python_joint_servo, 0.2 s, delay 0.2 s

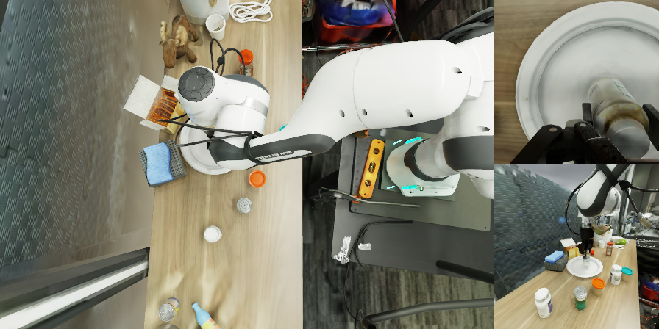R joints 21 23 -19 -113 8 135 -11, 611 32 80, -1 -2 -100, -15 99 -2, 43. Camera 473 254 932, 4 -17 -99, -98 -18 -1
arm.servo_j([0.369, 0.406, -0.328, -1.972, 0.136, 2.350, -0.196])
arm.gripper.move(0.043)

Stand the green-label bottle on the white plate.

arm.servo_j([0.351, 0.460, -0.306, -1.940, 0.181, 2.377, -0.213])
arm.gripper.move(0.003)
